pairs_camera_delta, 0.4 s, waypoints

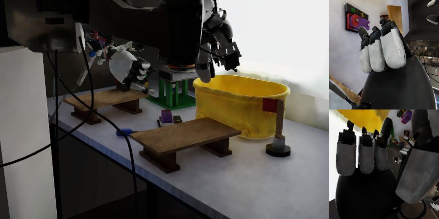R 115 -88 1020, -32 85 41, -38 29 -88, 40, tips 33 107 75, 35 42 81, 22 77 10, 38 76 -3, 52 74 -17. L -57 -81 1314, 40 75 53, 37 39 -84, 70, tips 29 -116 77, 31 -21 80, 21 -71 12, 36 -70 -1, 51 -70 -13. Camera 438, 0 -95 -30

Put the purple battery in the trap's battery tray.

R: position x=+0 y=+0 z=+0 grip=+6 thumb thumb_x=+0 thumb_y=+0 thumb_z=+0 index index_x=+0 index_y=+0 index_z=+0 ring ring_x=+0 ring_y=+0 ring_z=+0 | L: position x=+55 y=+54 z=-56 rotation rx=+0.6 ry=+7.4 rz=+2.4 grip=+7 thumb thumb_x=+0 thumb_y=+0 thumb_z=+0 index index_x=+0 index_y=+0 index_z=+0
